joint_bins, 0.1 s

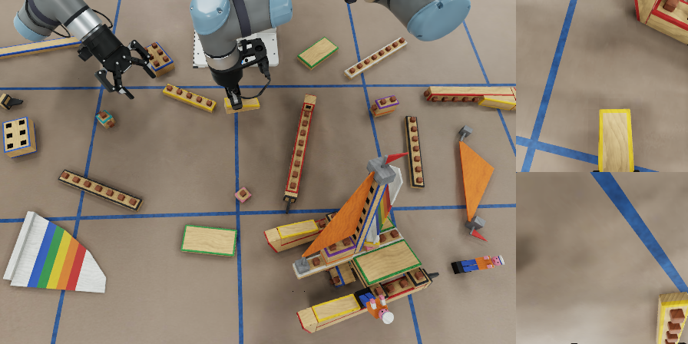R joints 2 -100 107 -14 67 207, 255 -256 67, 42 56 -71, -80 60 0, 85. L joints -18 -143 -90 -74 -102 -178, 303 -5 66, -4 15 -99, 98 21 -1, 32. Camera 851 -9 816, -41 6 -91, 5 100 5

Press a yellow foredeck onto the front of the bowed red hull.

127 118 127 134 121 138 246 127 137 119 123 131 161 0
